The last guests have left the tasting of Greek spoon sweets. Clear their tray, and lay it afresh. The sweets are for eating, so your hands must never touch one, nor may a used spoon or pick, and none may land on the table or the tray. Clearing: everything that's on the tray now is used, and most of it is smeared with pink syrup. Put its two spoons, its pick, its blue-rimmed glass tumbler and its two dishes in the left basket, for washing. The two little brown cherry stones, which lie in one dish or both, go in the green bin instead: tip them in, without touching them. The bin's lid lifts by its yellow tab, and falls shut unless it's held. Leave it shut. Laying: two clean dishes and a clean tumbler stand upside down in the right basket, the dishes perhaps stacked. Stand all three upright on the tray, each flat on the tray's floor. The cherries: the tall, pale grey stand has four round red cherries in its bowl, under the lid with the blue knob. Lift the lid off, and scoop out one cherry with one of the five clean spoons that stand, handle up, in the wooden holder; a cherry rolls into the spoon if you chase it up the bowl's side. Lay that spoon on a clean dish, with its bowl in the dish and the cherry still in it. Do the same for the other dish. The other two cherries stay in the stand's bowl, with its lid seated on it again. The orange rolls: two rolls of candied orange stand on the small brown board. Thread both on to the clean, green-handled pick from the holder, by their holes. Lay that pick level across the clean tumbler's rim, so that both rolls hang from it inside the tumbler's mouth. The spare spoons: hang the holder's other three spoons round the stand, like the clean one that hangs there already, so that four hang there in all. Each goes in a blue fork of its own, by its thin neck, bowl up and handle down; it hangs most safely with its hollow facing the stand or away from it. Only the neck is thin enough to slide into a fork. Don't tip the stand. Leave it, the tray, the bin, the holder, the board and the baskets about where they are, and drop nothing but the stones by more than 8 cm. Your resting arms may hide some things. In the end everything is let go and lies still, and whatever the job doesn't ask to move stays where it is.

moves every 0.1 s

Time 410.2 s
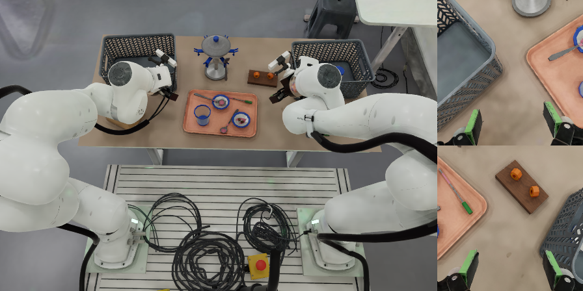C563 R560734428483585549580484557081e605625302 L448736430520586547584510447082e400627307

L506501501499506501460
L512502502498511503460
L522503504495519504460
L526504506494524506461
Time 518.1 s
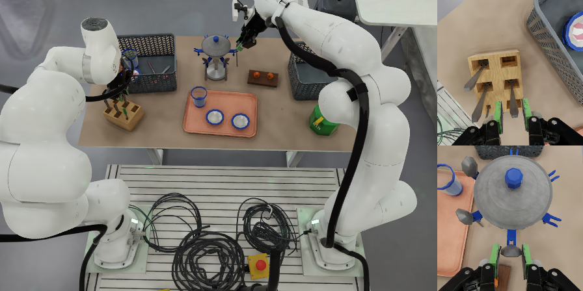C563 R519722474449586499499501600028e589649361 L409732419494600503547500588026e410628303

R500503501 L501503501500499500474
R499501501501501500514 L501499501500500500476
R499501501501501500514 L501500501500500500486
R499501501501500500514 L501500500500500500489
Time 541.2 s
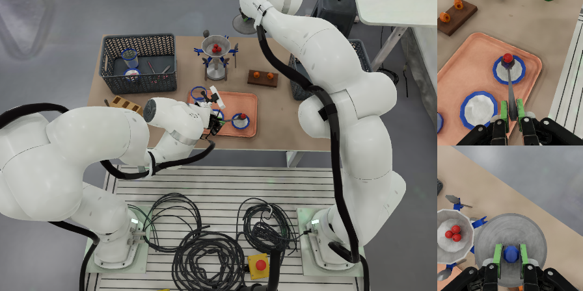C563 R527701491476590536584501555020e575647351 L503741397560573532548500412012e413628307

hold
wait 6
L499507499500500499490
L499515499501500497490
L499517499502500497490
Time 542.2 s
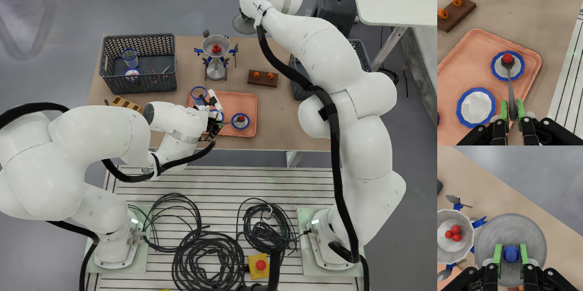C563 R527701491476590536584501555020e575647351 L502743396560573533548499412012e414628308

L501512502502500497490
L501508501502500497490
L501509500501500497490
L500510501501500497490
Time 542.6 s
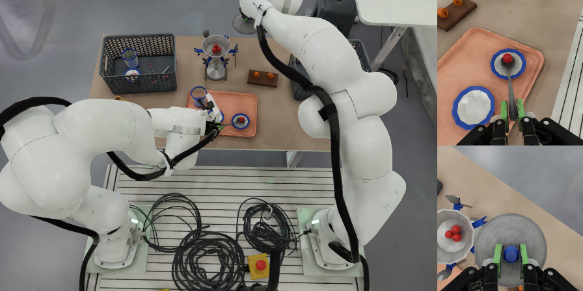C563 R527701491476590536584501555020e575647351 L502748396564569534548500412012e415628312

L501509501501500497490
L501505500
L501502500
L501501500500500500514
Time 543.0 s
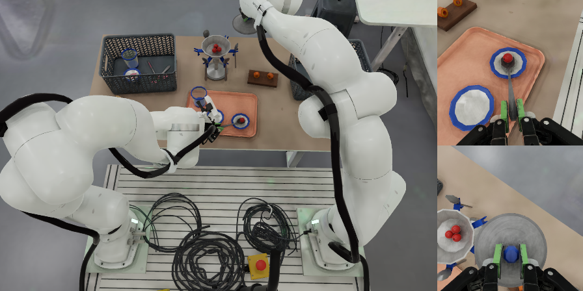C563 R527701491476590536584501555020e575647351 L502750396565567535548499412012e416628314

L500501500500500500514
L500501500500500500514
L500501500500500500506
hold
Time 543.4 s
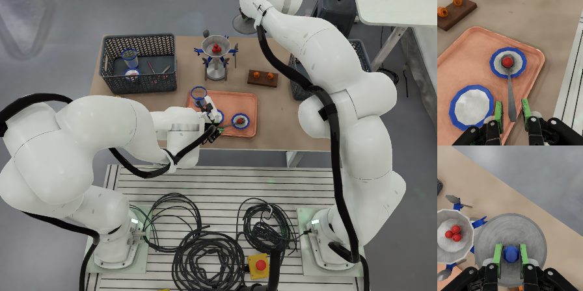C563 R527701491476590536584501555020e575647351 L502750396565567535548499412026e416628314

hold
hold
hold
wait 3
L496489498
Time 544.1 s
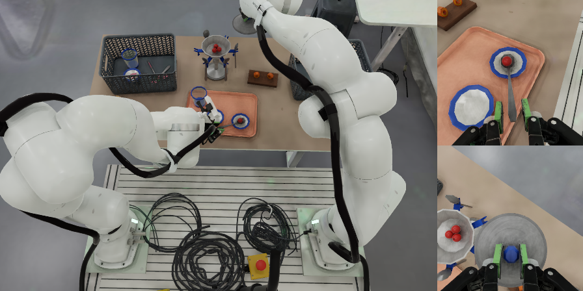C563 R527701491476590536584501555020e575647351 L502750396565567535548499412026e415628312

L491478496
L483474495495497500500
L480481495489495500500
L478487500487495500500
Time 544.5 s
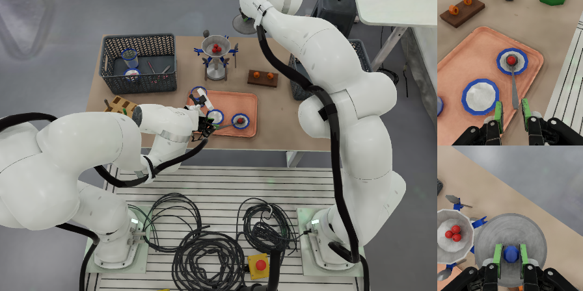C563 R527701491476590536584501555020e575647351 L496742395564569534552493415026e410628302

L479486501488495500500
L478487499487493500500
L477488499485492500500
L476490501485493500500
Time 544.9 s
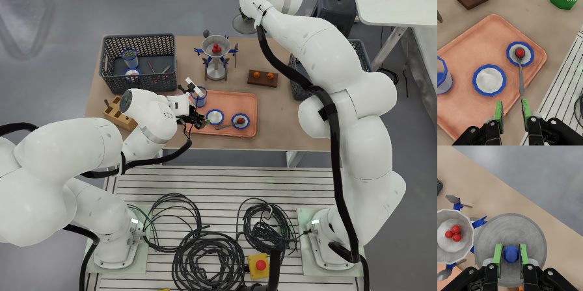C563 R527701491476590536584501555020e575647351 L487736397561575525562475425026e404629294

L476490502485493500500
L467487503479489500500
L458484504473486499500
L449483507470485499500
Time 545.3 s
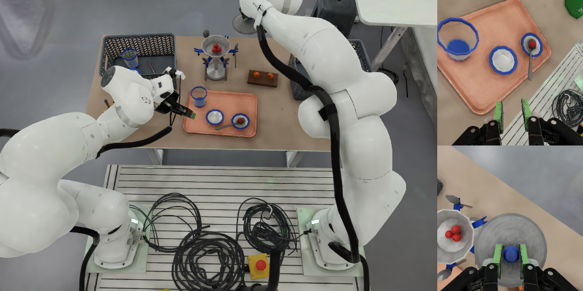C563 R527701491476590536584501555020e575647351 L472731399559580511572453449026e403630289

L452486506471485499500
L452491506472484501500
L451492507472483502500
L448492508475480504500
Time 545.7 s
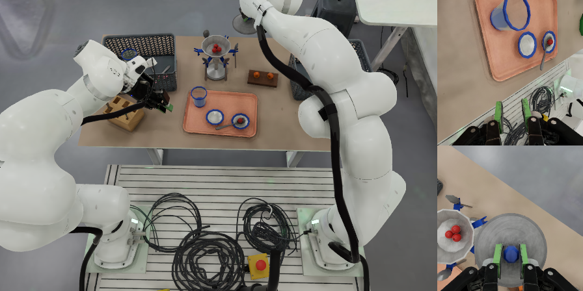C563 R527701491476590536584501555020e575647351 L451727402558581493581441492026e404628295

L447491509478477507500
L447492507482475510500
L448492506484475512500
L448493507486474514500
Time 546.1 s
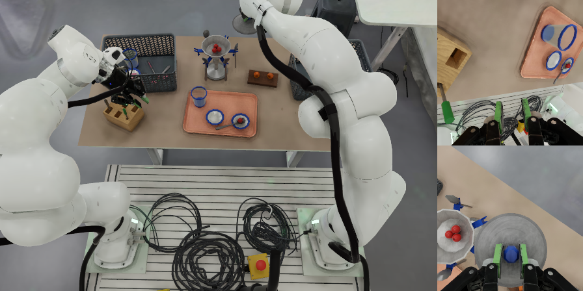C563 R527701491476590536584501555020e575647351 L429724407550586492582456537026e405628298

L449493507486474515500
L449493507487474515500
L449493507487474514500
L450495508487474514500
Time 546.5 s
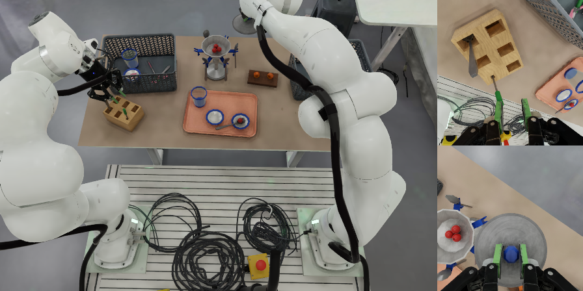C563 R527701491476590536584501555020e575647351 L408721410535594492566482572026e406628301

L451496507486475514500
L465504506490482511500
L476511504493488507500
L491510500497494504500
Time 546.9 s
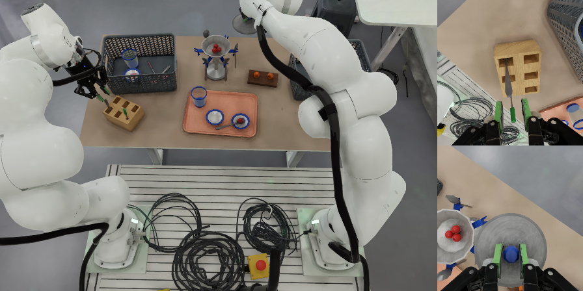C563 R527701491476590536584501555020e575647351 L395723413525596487549499587026e405627308

L496503500
L500498499
L499499498
L499500498
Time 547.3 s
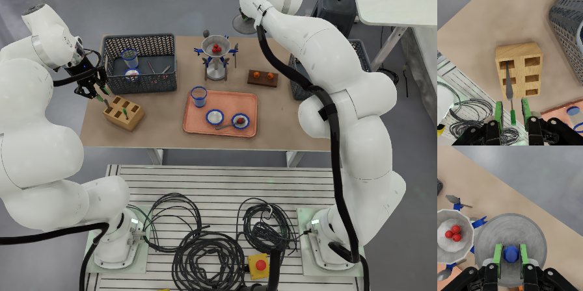C563 R527701491476590536584501555020e575647351 L395724413524596487548500588026e405627309

hold
hold
hold
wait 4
L500506500
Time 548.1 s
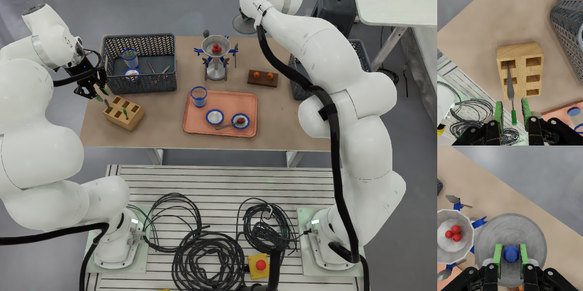C563 R527701491476590536584501555020e575647351 L395723413524596487548500588026e405627308

L500512500
L500516500
L500516501
L500514501
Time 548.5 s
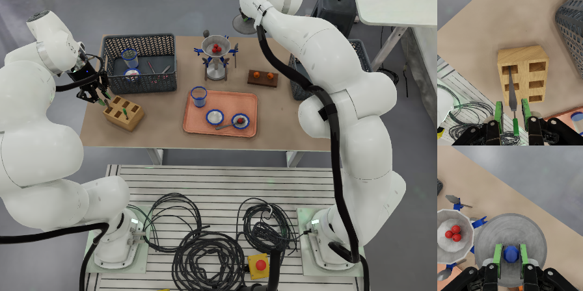C563 R527701491476590536584501555020e575647351 L395729412523596487548501588026e405627309

L500513501
L500508501500500499474
L500503502500500499474
L500500502501500499477
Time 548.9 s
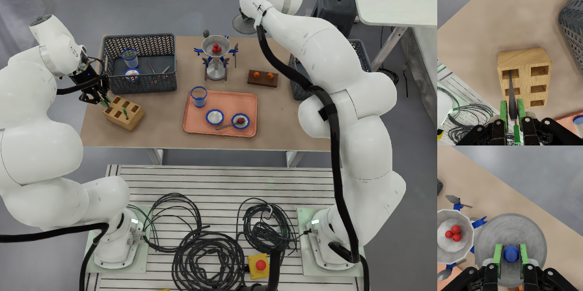C563 R527701491476590536584501555020e575647351 L394732412524596487548501588013e404627310

L500500502501500500487
L500500501500499500489
L500500501500499500489
L500500501500500500489
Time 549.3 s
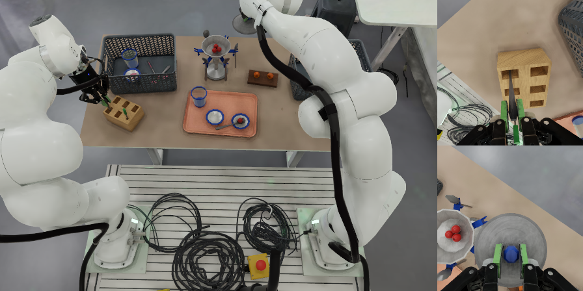C563 R527701491476590536584501555020e575647351 L395732412524596487547500588012e404627310

hold
L500487501
L500474500
L501458499
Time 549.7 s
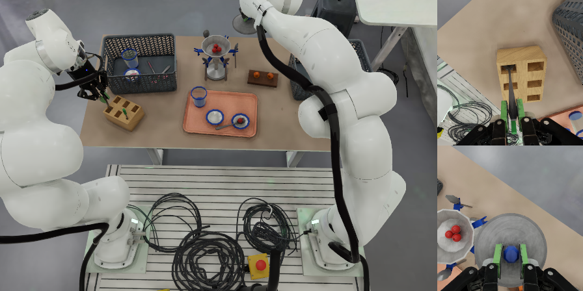C563 R527701491476590536584501555020e575647351 L395725413524596487548500588012e405627309

L500453497
L511454503501506500490
L522455509503512501490
L543468518505520502490
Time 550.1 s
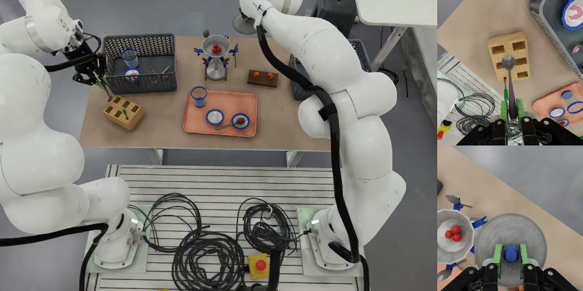C563 R527701491476590536584501555020e575647351 L402707416522597489559496581012e406627306

L553480522506526503490
L558490526507528503490
L555489528508528503490
L554486527508528503490
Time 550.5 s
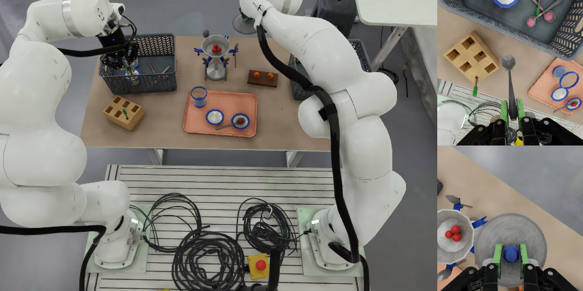C563 R527701491476590536584501555020e575647351 L423701425515599492584492554012e406627310

L555486526508528503490
L556488528508528503490
L555488528508527503490
L555487527508527503490
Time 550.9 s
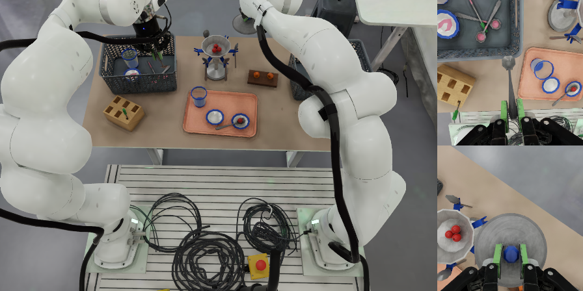C563 R527701491476590536584501555020e575647351 L450695437509600500599491508012e408628322

L556487527508528503490
L556487528507528503490
L556487529507528504490
L550491527507524503490
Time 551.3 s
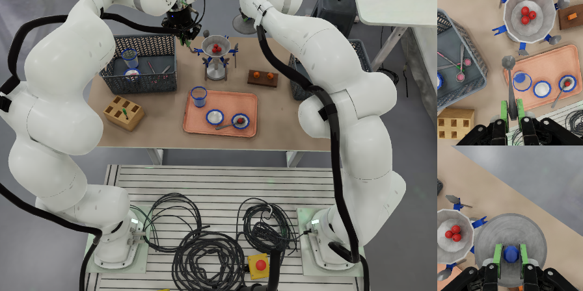C563 R527701491476590536584501555020e575647351 L471691446507599508595495470012e411631334

L544496523506521503490
L527507518504513502490
L517515515502507501490
L505512508
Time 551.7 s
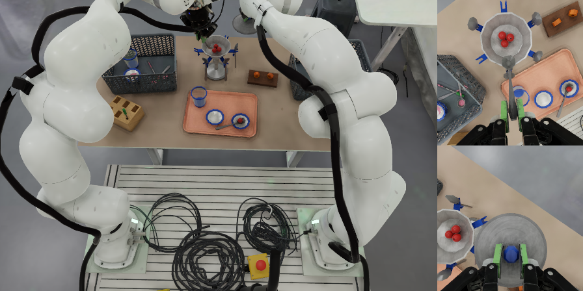C563 R527701491476590536584501555020e575647351 L485694454507599512587500450012e415636344

L502503502
L499497498
L499498498
hold
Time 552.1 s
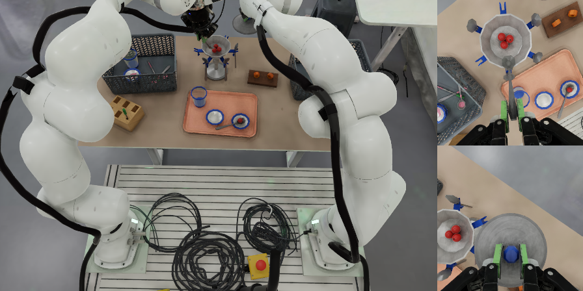C563 R527701491476590536584501555020e575647351 L485694454507599513587500450012e415636345

hold
hold
L500508503498499502490
L500515507495499503490
L502520511494500503490
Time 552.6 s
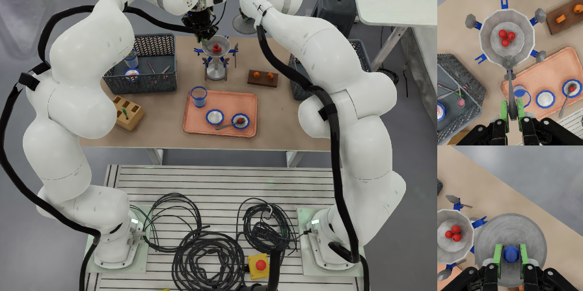C563 R527701491476590536584501555020e575647351 L485698456504600508587500451012e416638349

L502519513494500503490
L502513509497500502490
L504509508
L504507508504500498490
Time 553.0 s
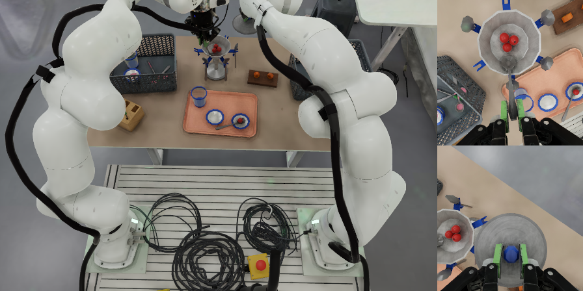C563 R527701491476590536584501555020e575647351 L486704459502600504587500451012e419643356

L504508508506500497490
L504511504510500495490
L502512500512500493490
L501512498514500492490
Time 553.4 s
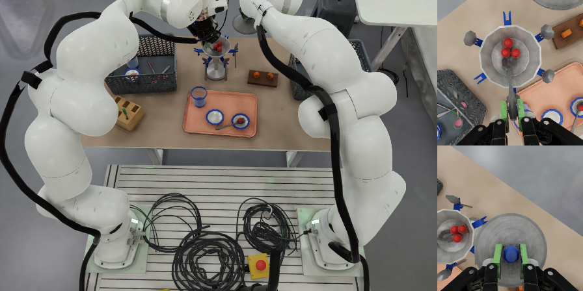C563 R527701491476590536584501555020e575647351 L488708461510598520587501451012e416638348

L500513498513500492490
L503511501512500492490
L503510502512500493490
L503507503509501495490
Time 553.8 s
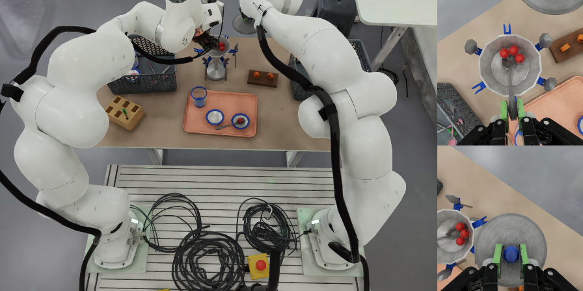C563 R527701491476590536584501555020e575647351 L489712462519591536587501451012e413633340

L504505504507500496490
L503502507505500497490
L503502508505500497490
L501497504505500497490
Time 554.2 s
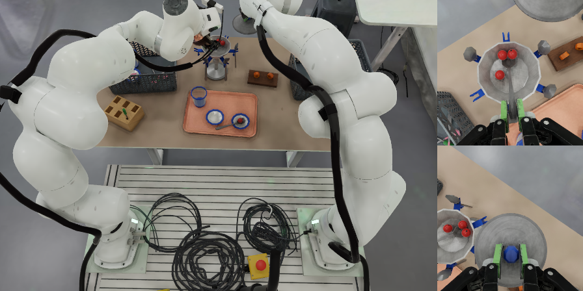C563 R527701491476590536584501555020e575647351 L491713463523588541587501450012e413633339

L499492501506500497490
L495492495508500495490
L494496491510500494490
L492502489512500493490
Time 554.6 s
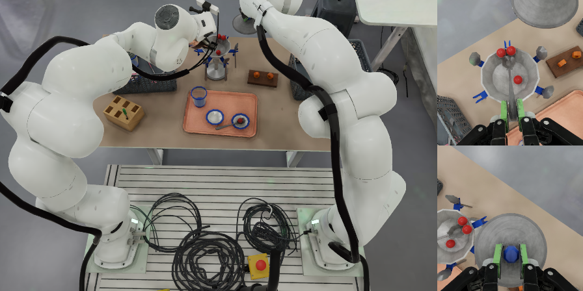C563 R527701491476590536584501555020e575647351 L490710463529581551587500450012e412631333

L493504488513500493490
L493503490511499493490
L493503491510499494490
L496500496506500497490
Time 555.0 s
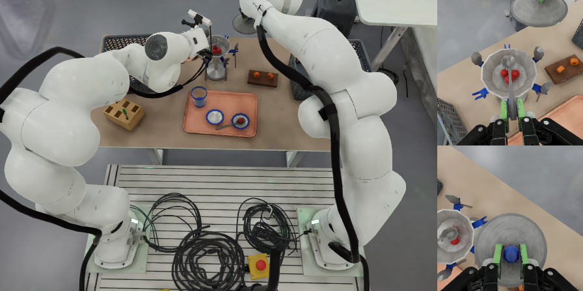C563 R527701491476590536584501555020e575647351 L488712458536568563587500451012e411630328

L497500499
L499499502
hold
hold
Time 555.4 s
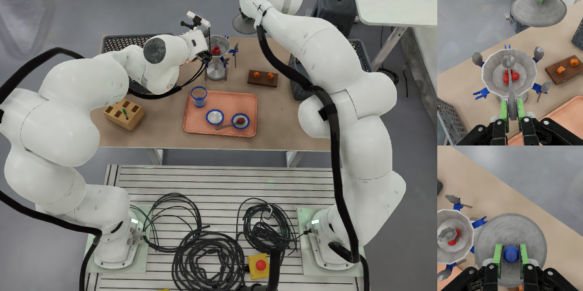C563 R527701491476590536584501555020e575647351 L487711458536568564587500450012e411629328

hold
hold
hold
L499494499493500504490
L499487498487500507490
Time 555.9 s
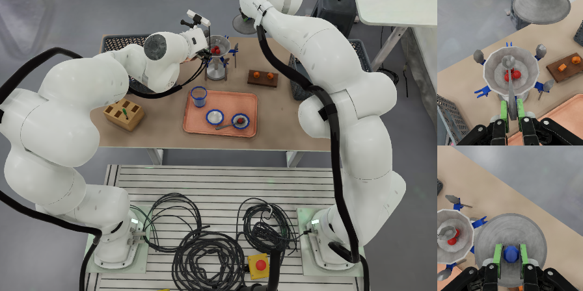C563 R527701491476590536584501555020e575647351 L486711458534572560587500451012e411629327

L501479496484500509490
L500480497485500508490
L497488499485500508490
L500486500485501508490
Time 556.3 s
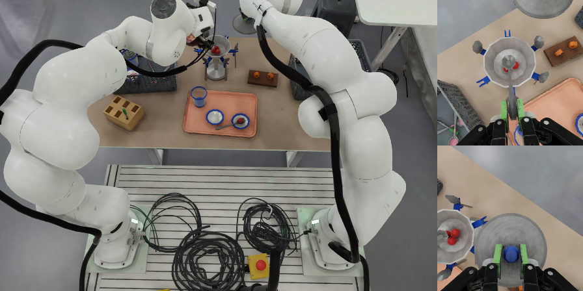C563 R527701491476590536584501555020e575647351 L486704456524587543587500451012e412630327

L501484498486500508490
L501484498486500508490
L500486499486500507490
L500486499486500507490
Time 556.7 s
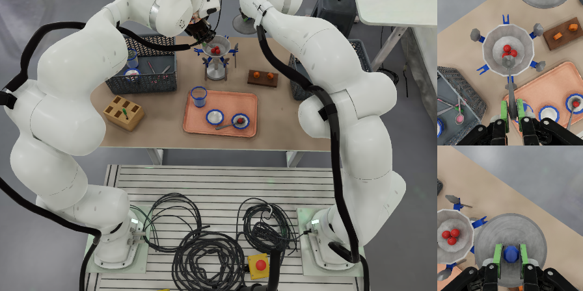C563 R527701491476590536584501555020e575647351 L485698455513596524587500451012e413632336

L501485499487500507490
L502486498488501507490
L502491500493501504490
L501497501
